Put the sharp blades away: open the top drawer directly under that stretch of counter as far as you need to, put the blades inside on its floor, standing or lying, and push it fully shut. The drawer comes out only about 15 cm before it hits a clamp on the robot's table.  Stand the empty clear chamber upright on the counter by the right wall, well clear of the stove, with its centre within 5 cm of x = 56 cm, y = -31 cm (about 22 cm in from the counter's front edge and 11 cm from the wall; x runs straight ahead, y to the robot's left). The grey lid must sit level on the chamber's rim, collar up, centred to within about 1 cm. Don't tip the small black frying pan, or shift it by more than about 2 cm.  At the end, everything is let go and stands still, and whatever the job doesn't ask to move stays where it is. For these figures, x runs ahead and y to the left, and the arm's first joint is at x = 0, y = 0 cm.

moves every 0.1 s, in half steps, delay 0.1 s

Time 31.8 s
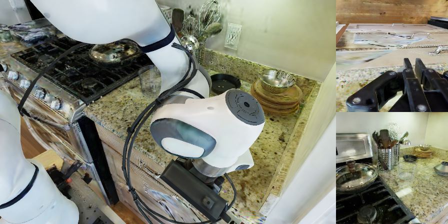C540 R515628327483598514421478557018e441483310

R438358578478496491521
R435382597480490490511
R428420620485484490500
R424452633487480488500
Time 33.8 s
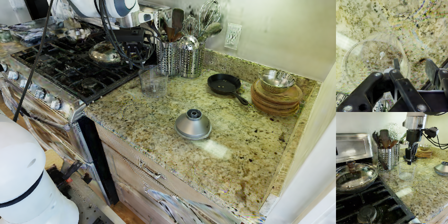C540 R468602443506600501401505513043e434486337

R509530536493494495500
R515518510493496495500
R517508496493498495500
R517502490494498493500
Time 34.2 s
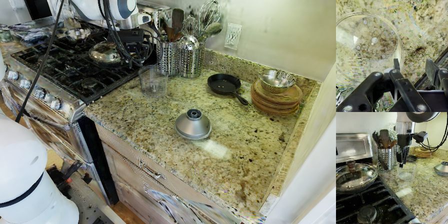C540 R465607454506600501401506509043e438491346

R514502486494498493500
R514504486493498495500
R510504487495498496500
R507502492
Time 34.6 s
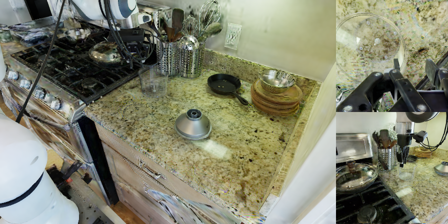C540 R466607453507600500401508509043e438492346

R506502496
R503502497
hold
hold
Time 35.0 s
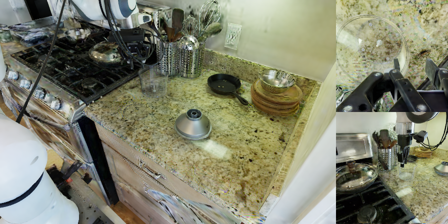C540 R467607452509600499401509508043e438492346

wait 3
R500508500
R503516499
R504532500
R508544501
R507546503
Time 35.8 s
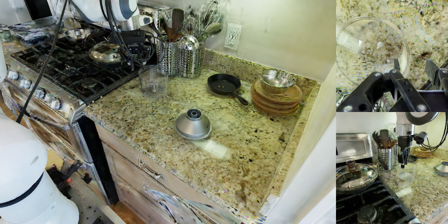C540 R467609452508600497401509508043e439492347

R505542504
R503526503504500500460
R498512504504500500460
R498504504504500500460
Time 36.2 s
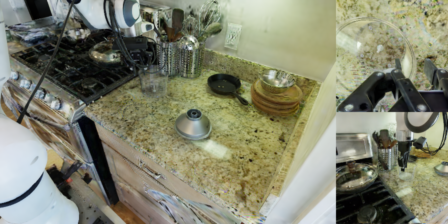C540 R469615452508600497401508508034e440494350

R498500504504500500470
R498500504504500500481
R498500504504500500491
R497500501504500500495
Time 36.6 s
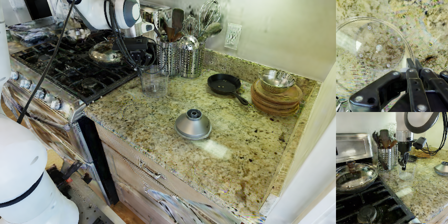C540 R469615452508600497401508508005e440494350

R497500501504500500495
R496502498503500499495
R495502496
R495502496
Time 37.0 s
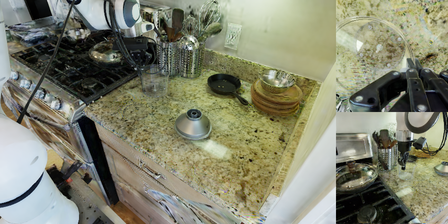C540 R469615453508600499401508508005e440494350

R497502497
R497502497
R497488497
R497472497
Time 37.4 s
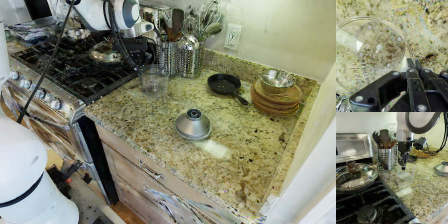C540 R469615453509600499401509508005e440494349

R505436489501502498495
R511400483503502499495
R537378457501508498495
R563368431500512500495
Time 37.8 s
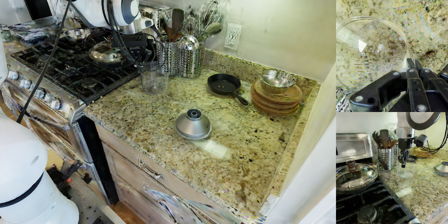C540 R470609453510599501401510509004e438492346

R593382400497518501495
R614402380496520505495
R623422369495522507495
R625436367495522507495
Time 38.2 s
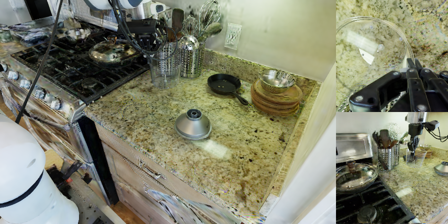C540 R482595443512599501402511519004e436487337

R622446370497522507495
R619454373497522507495
R618462375497522507495
R619468378500522506495
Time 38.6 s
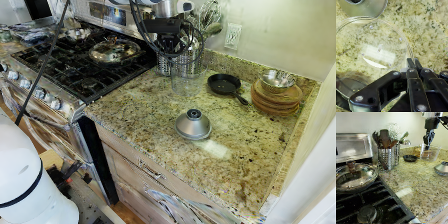C540 R506588421511599497407511534004e436484328

R620474380500522506495
R622480381500522506495
R623488384500522506495
R625496389500522506495
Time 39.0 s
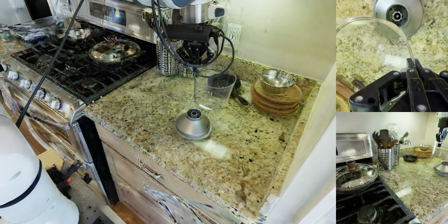C540 R527587402510599495412511547004e439484324

R626516398502522505495
R629534406502520505495
R622556424502518505495
R614570438501514503495
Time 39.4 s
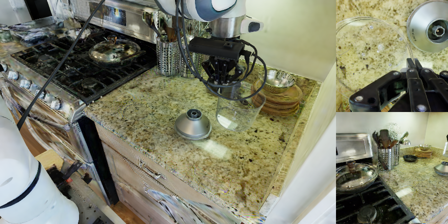C540 R542590384508599494419510558004e443484323

R588564465501508503495
R567550484
R544524503
R530502512
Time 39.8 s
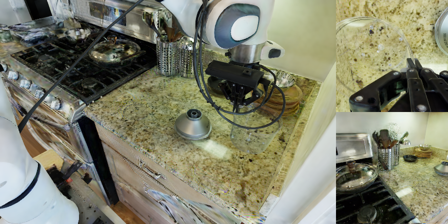C540 R554602373507599493424510564004e452488327

R524488516
R520482515
R518482514
R517484511
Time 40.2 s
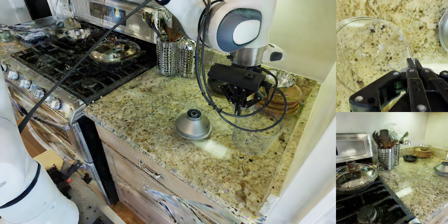C540 R556603373508599493424510564004e454489328

R514488508
R507494503
hold
hold
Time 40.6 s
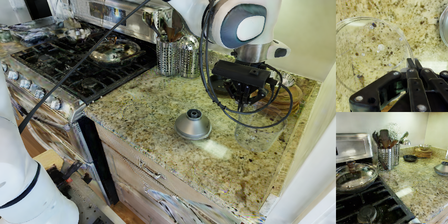C540 R558601375508600495423509563004e454489328

hold
hold
hold
hold
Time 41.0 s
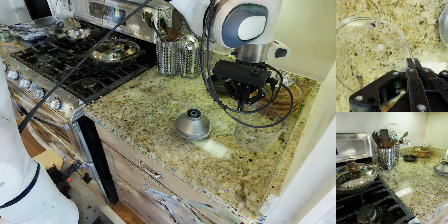C540 R558602375506600494423509563004e455490329

hold
R500510500
R499520502
R501542503
R504562506
R506566507
R507566505
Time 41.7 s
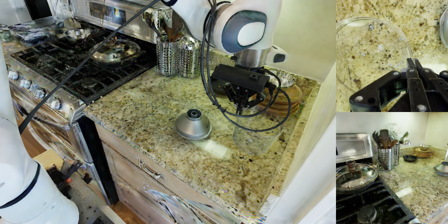C540 R558606375505600494423508563004e457491330

R506550502
R504534502
R502518501503502497531
R502506501503502497531
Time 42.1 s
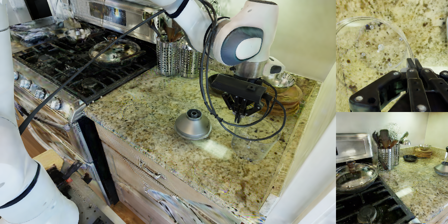C540 R559614376505600493423508563005e460494332

R500504500502502496529
R500504500502500496519
R500504500502500496510
R498506499
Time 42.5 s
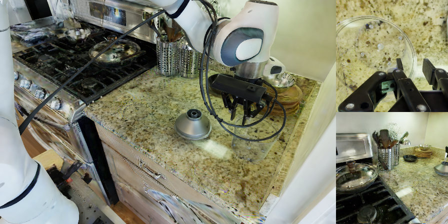C540 R559614376505600494423508563035e460494332

R496506498
R494506498
R494504498
R496500498
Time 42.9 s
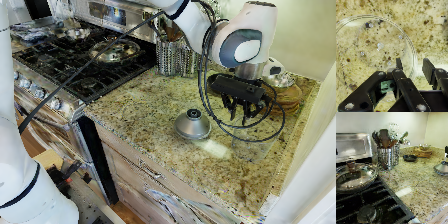C540 R559615376506600494423508563036e460494332

hold
R497496501
R497496501
R498496499
R498496499
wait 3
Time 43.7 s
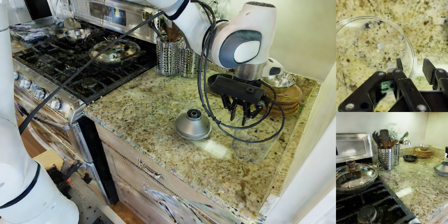C540 R559615376506600494423508563036e460494332

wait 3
R501486498
R501472498
R488446502
R477424504
R440428514500500504540
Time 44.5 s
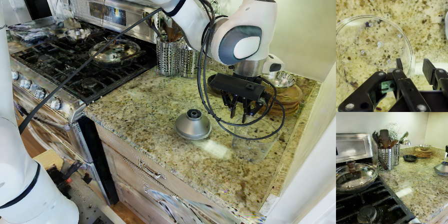C540 R558611376507600495423508564036e458492331

R409438521502500505540
R372474528503500508540
R346504532504500510538
R346528532504500510529
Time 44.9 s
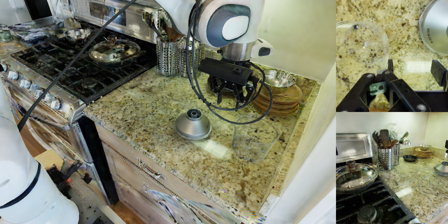C540 R546603381505600497423506564064e450487327

R360542531505500509519
R400540524507502505509
R431536515506502502500
R467520508
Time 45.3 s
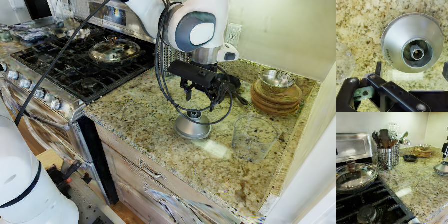C540 R527608386501600497422503563087e443484324

R488508504
R498498504
R502496505
R503496508
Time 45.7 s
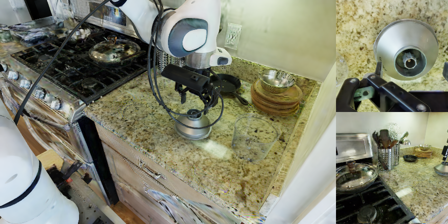C540 R523611386501600497423502563087e441484324

R504496506
R502498505
R503498503
hold
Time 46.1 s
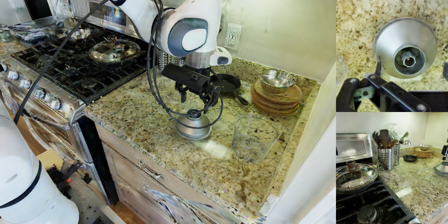C540 R523610386501600499423501564087e441484324

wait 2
R502504501
R501510503
R502522505
R502536505
R504548506
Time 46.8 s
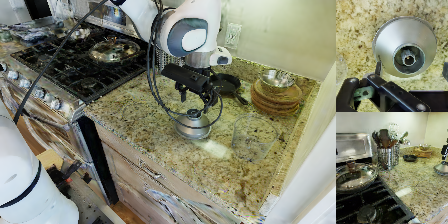C540 R523611387501600500424501565087e442484324

R504556506
R506550507
R506542507
R504530506499498502460
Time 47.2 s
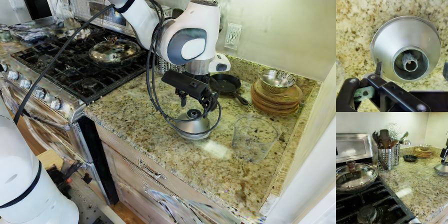C540 R523616387501600500424501565087e444485326

R505520504499498502460
R505514504499498502460
R505510504500496500460
R505510504500496500460
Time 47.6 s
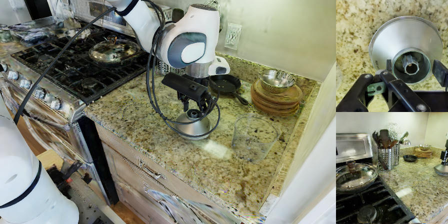C540 R523618387501600500424501565060e445486327

R505510504499496502460
R505510504499498502460
R505510504499498502460
R503510503
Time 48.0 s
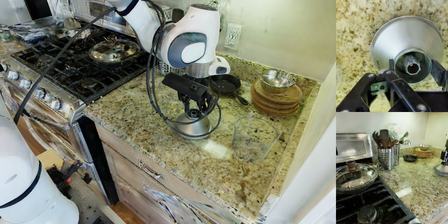C540 R523618387501600500423501564056e445486327

R503510503
R503510503
R503510503
R502496501
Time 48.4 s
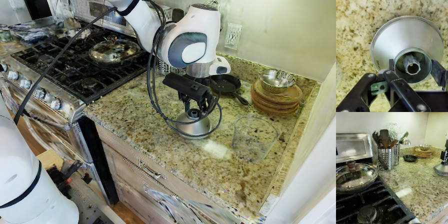C540 R524618388501600500423500564056e445486327

R501480498
R504440495
R507400492
R528360483
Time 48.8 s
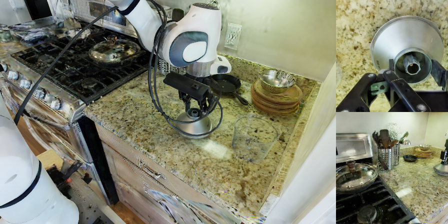C540 R524617388500600500423500564056e445486327

R545332473
R574338457
R595354446
R614394438
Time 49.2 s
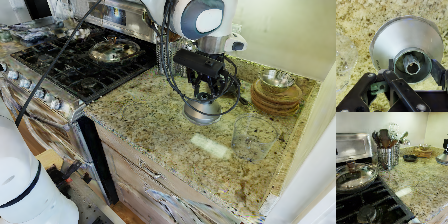C540 R532597386500600501423499564056e442484323

R624428438
R626460445
R625482454
R602492468
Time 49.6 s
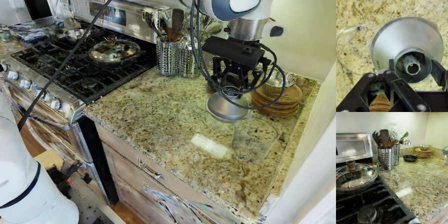C540 R550587376501600501423500564056e447485323

R580492479
R547486491
R525478497
R509472499
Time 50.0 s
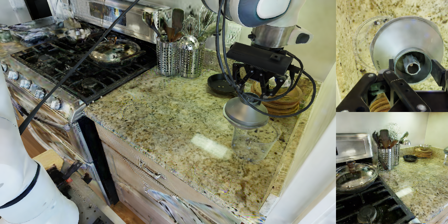C540 R562590373500600500423500563056e455489327

R501470498
R500472496
R498474495
R498478495
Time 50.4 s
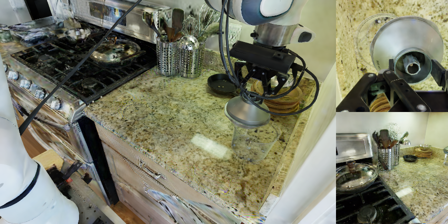C540 R562589373500600500423500563056e456490327

R497484497
R494490498
R494494500
R494496498
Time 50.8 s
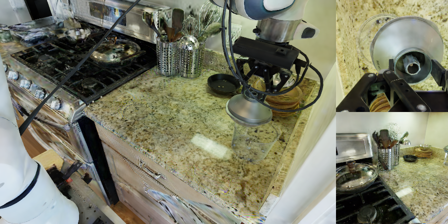C540 R563586373500600499423500563056e456490327

R496498498
R497500497
R497502497
R497502497
